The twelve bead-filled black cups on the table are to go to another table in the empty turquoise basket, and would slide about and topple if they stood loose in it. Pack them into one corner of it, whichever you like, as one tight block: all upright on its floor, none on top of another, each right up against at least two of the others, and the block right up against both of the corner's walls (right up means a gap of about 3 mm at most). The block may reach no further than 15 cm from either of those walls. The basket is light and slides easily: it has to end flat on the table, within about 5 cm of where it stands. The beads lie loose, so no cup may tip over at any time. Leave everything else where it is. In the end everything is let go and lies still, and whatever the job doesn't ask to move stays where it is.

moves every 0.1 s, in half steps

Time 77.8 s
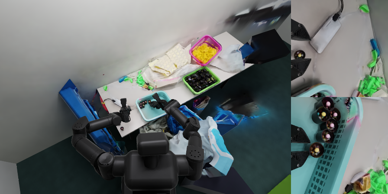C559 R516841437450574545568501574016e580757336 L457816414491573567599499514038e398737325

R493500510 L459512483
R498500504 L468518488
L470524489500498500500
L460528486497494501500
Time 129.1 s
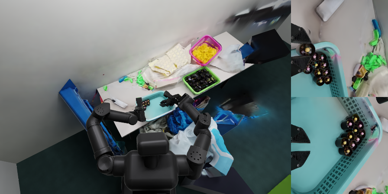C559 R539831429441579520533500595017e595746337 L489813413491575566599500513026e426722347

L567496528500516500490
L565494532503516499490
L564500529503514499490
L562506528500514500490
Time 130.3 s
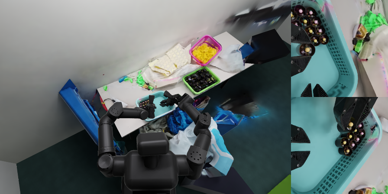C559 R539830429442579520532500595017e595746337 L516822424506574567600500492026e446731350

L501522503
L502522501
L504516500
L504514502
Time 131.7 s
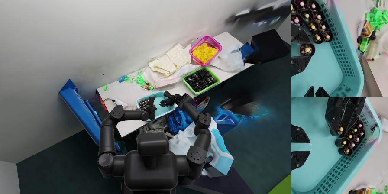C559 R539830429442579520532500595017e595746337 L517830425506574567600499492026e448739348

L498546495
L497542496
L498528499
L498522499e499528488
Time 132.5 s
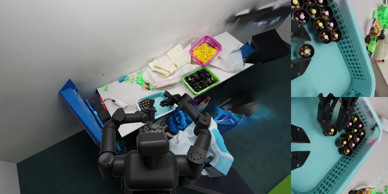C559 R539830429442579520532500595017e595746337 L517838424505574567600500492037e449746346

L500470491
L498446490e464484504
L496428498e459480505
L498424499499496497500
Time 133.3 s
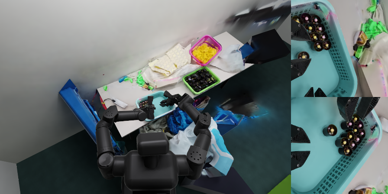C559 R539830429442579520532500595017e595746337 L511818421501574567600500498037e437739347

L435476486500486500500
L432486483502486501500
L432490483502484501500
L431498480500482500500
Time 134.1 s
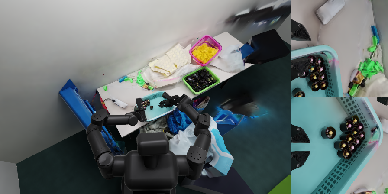C559 R536833427442579521533499595017e595747337 L484815414484572567597500524037e421739341

R452540466 L430504479500480500500
R450536474 L430502479502480501500
R454532480 L431504477502480501500
R460524490 L431504477499480502500e474490489
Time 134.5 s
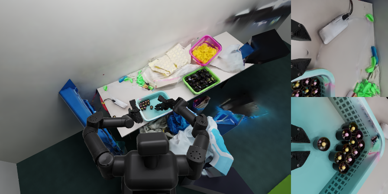C559 R526839423441578520532499595017e592751336 L470815410474571565593500537037e414740337

R467520498 L430504479499480502500e476486490
R472512506 L429498481502480501500
R477506506 L427500480502480501500
R477502506 L430502479502480501500
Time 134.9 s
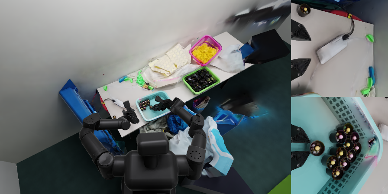C559 R520841424441578520532500595017e587752338 L456815407464570561586500550037e409739334

R476502508 L430504479502480501500
R476502508 L431506477500482500500e475484487
R476500508 L429508476499484502500e475480487
R480500508 L431508482501486503500
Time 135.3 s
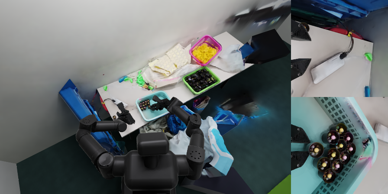C559 R515841425441578520532500595017e583752339 L442816403457570557580500561037e404737331

R481500506 L431514482502486501500
R491500504 L457510487500490500500
R499500502 L466518487499492502500
R504502502 L467524490500492500500
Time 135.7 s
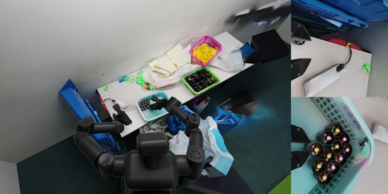C559 R513841425441578520532500595017e581752339 L434819401453569555575499566037e401737328

R504502502 L462528487500492500500e496496498
L474518489e500488504
L487514495
L493518501
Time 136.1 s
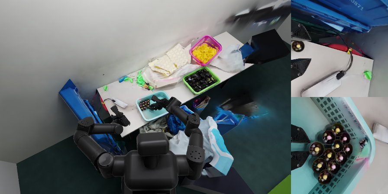C559 R513841425441579520532500595017e581752339 L429823399452569554574499568037e401737328

L490522497
L494520495
L496516495
L496514495e510494512
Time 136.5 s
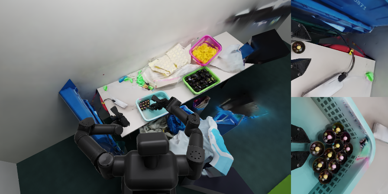C559 R514841425442579520532500595017e581752339 L428826399452569553573499568037e402738328

L493514496e510492515
L494510499
L494508499
L496506498
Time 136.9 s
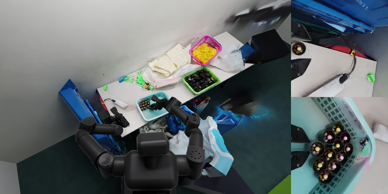C559 R514841425442579520532500595017e581752339 L428828399451569554574499568037e403738329

L499504497
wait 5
R498500499 L498518499500498500500
R495500497 L498534499
R493498496 L501540498
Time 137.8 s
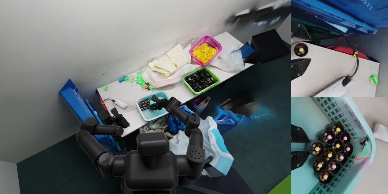C559 R513841425442579520532500595017e581752339 L427833398451569553573500568037e405740330

R492498498 L500536500
R494498499 L500530500
R494500499 L500526500e518510509
R494500499 L502520501e515504510
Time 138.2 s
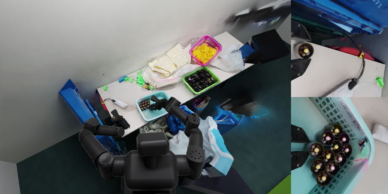C559 R512841425442579520532500595017e581752339 L427838398451570552573499569037e407743330

R492498498 L501514503
R496500498 L498506504500500500482
R495498497 L500504500499500502482
R494498499 L501500503500500500486
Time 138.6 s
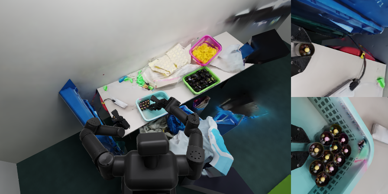C559 R512841425442579520532499595017e580752339 L427840398450569552573500569027e409744331

R494498499 L502500501500500500493
L500498500500500500493
L500498500500500500493
L500470500
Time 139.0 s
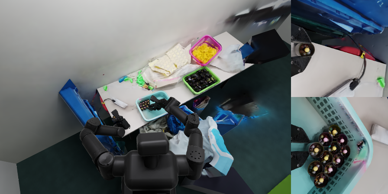C559 R511841425442579520532500595017e580752339 L427840398450569552573500569027e409744331

L500444500
R513490498 L507426508
R525480495 L513424509e487444511
R530476498 L513432509503504499490e492446511
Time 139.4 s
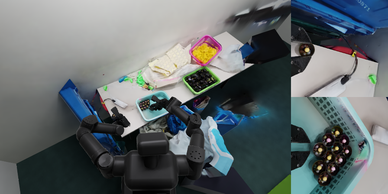C559 R514839424442579520532500595017e584751339 L429827398451570552573500568027e405735332

R538474497502498501500 L525436513502508501490
R546474495 L534438513500512500490
R539482498 L529454513501510498490
R539482498500496500500 L535464516500510500490
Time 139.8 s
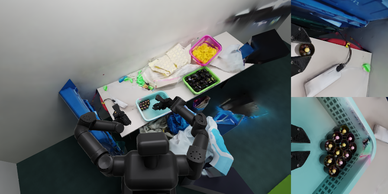C559 R522835423441578519531500595017e592749337 L435817400454570555577500563027e405727334

R547478496500494500500 L552468518500514500490e522470523
R566478499501496498500 L570470525503518499490e532470530
R565480496501494498500 L568480525502520501490
R562478494501494498500 L569492523500522500490
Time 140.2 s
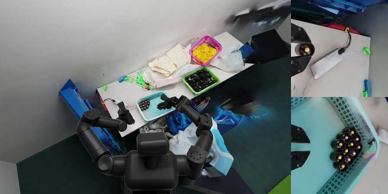C559 R533831422440578517528500596017e599746335 L448813404462570561585500553027e410723338

R563478497501494498500 L568494525500522500490
R563478497 L570494525502522501490
R564480498 L572494526503522499490e537486524
R540490496 L573496525501522498490e536486521
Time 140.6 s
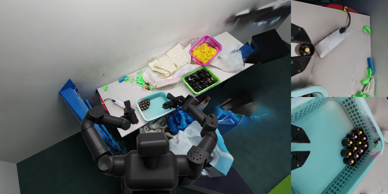C559 R545827421440579516526500597017e606744332 L462813409473570566592500539027e416722342

R512496499 L568496525502524501490
R496498498 L568496525502524501490
L571496524500524500490
L570494525500524500490
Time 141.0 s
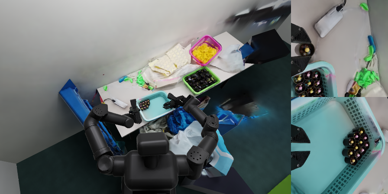C559 R546827421440579516526500597017e606743332 L476813413484570570598500522027e422721346

L570494525502524501490
L570494525503524499490
L571494524501524498490
L568494525500522500490
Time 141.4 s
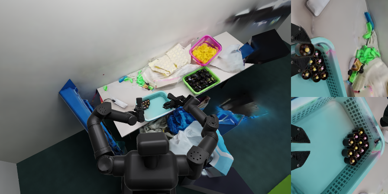C559 R546827421440579516526500597017e606743332 L491813417497570571600500504027e428719348

L570494525502522501490
L572494526502522501490
L570496525502522501490
L570498525503520499490e530514507
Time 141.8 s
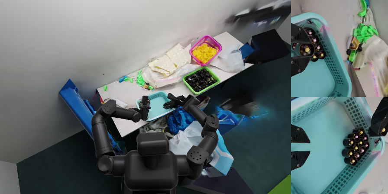C559 R546827421440579516526500597017e606743332 L505813421508570571599500488027e435719350

L568502525501518498490e531520505
L568516522499516497490
L568520522500516500490
L539516511502508501490
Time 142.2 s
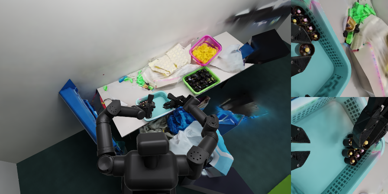C559 R546827421440579516526500597017e606743332 L518816425517570570597500477027e443723351

L527522509502506501490e515532497
L525532509500508500490e513542496
L529534506498506499490
L518518505
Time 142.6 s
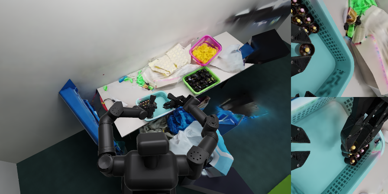C559 R546827421440579516526500597017e606743332 L522821427519570569596500473027e446729351

L512516504
L505520503
L506522501500502500490e499532493
L504518502e495532493
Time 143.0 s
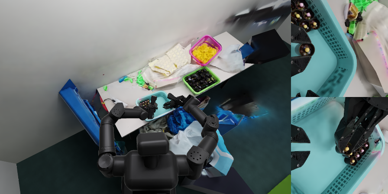C559 R546827421440579516526500597017e606743332 L524825427520570569596501472027e448733350

L501516503
L502512501
L504510500
L506510501
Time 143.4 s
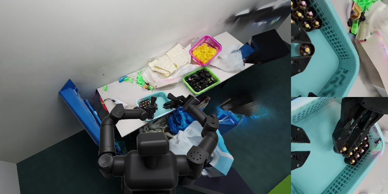C559 R546827421440579516526500597017e606743332 L524827427520570569596500472027e448736349

L504510502e497522494
L502506501e494520495
hold
L498498504
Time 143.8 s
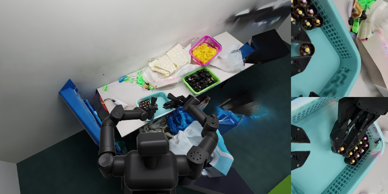C559 R546827421440579516526500597017e606743332 L525829427520570569596500472027e448739348

L498498504
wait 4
L500520500
L501538498500502500490
L504544493
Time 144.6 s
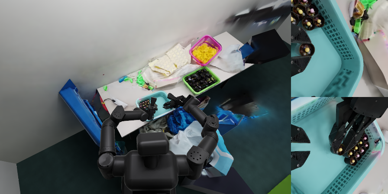C559 R546827421440579516526500597017e606743332 L524833428520570569596500472027e449741348

L503540495
L504530497e506532488
L504522497e502530488
L502512496499498497514
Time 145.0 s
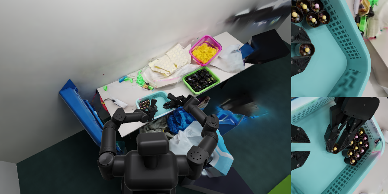C559 R546827421440579516526500597017e606743332 L525838427521569569596500471027e451746346

L500506500501500498512
L499498497500500500510
L500496496
R486520506 L499470493
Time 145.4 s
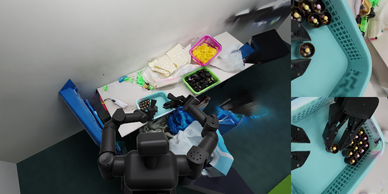C559 R546827421440579516526499597017e605744332 L524838426520570569596501472037e449746346

R471538512 L500446491
R461548509 L500426496501500498532e460474508
R466548509 L503424495501502498532e461474505
R473538508 L503434499499500497524
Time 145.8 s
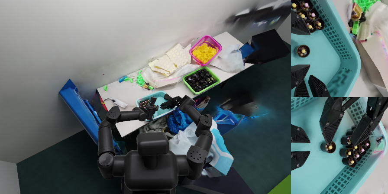C559 R539834424440579516525499597017e597748336 L523825425520570569596501472064e442741347

R470536509 L488442494501500498509
R465534511 L469446486
R462530507 L452460479
R466522505 L449468476
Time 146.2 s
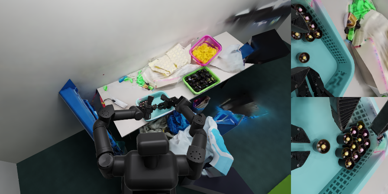C559 R532840426440579516525499597017e588750338 L516816422520569569596500472069e432736346

R472514506 L444476473
R473508504 L441480474
R473504504 L440486473
R472502506 L440488473
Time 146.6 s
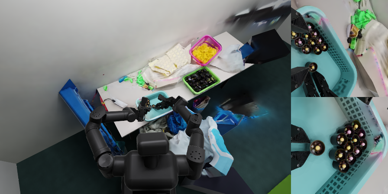C559 R527841427440579516525500597017e582751340 L504813417520569569596500472069e419733342

R471500508 L440490473
R471500508 L441490471
R476500508 L444492473
R482500504 L454494476
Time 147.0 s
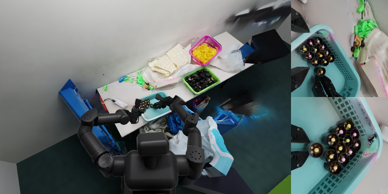C559 R521841428440579516525500597017e577751341 L492811412520569569596500472069e408730336

R489500503 L465494481
R494502503 L481496488
R496502503 L485496490
L485498490
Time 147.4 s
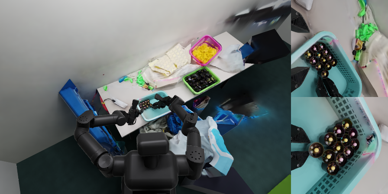C559 R520841428440579516525500597017e575751341 L487810410520569569596500472069e404729333

L482498491
L487498491
L490498493
L490498493
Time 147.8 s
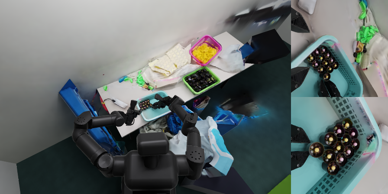C559 R520841428440579516526500597017e575751341 L484810409520569569596500472069e401728331

L490498493
L490498493
L494500495
hold
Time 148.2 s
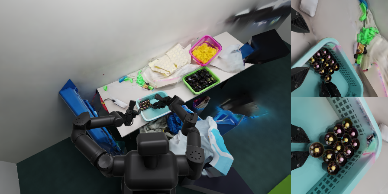C559 R520841428441579516526500597017e575751341 L482809408520569569596500472069e400728329

hold
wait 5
R496500498
R495500497
R493500496
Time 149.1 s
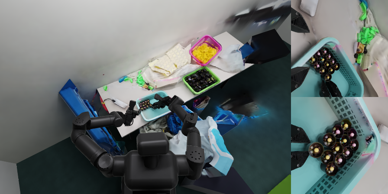C559 R519841428440579516525500597017e576751341 L482809408520569569596500472069e400727329

R496500495
R496500495
R495502497
R495502497
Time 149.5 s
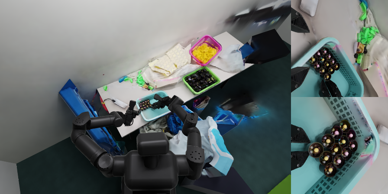C559 R518841428441579516525499597017e576751341 L482809408520569569596500472069e400727329

R495502497
R493502496
R495502497
R495502497
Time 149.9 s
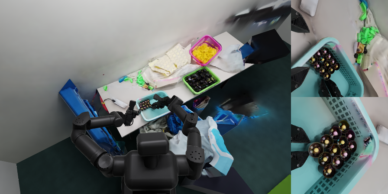C559 R518841427441579516525499597017e576751341 L482809408520569569596500472069e400727329

R496502498
R496502498
hold
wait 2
R508478497
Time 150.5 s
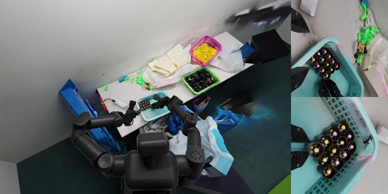C559 R517841427440579516526500597017e578751341 L482809408520569569596500472069e400727329

R516456495
R518426500502498501540
R508408502502498501540
R505398503502498501540
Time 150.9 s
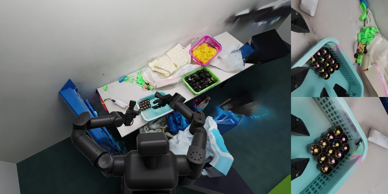C559 R520828426441579515525501597050e589745340 L482809408520569569596500472069e400727329

R507396504504500502526
R515408501502500501515
R521420499502500501507
R513454500
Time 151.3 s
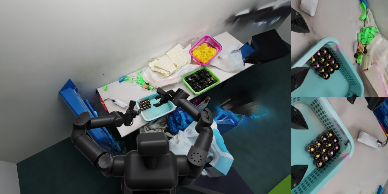C559 R523812425440579516526500597070e597739340 L482809408520569569596500472069e400727329

R505480503
hold
hold
hold
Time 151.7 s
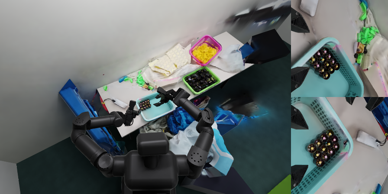C559 R523811426440578516526500597070e598738340 L482809408520569569596500472069e400727329

hold
hold
hold
hold
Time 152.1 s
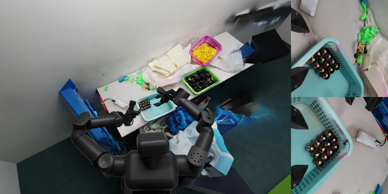C559 R523810426440578516526500597070e598738340 L482809408520569569596500472069e400727329

hold
hold
hold
hold
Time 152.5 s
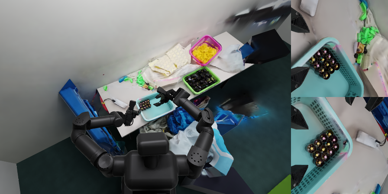C559 R523810426440578516526500597070e598738340 L482809408520569569596500472069e400727329

done
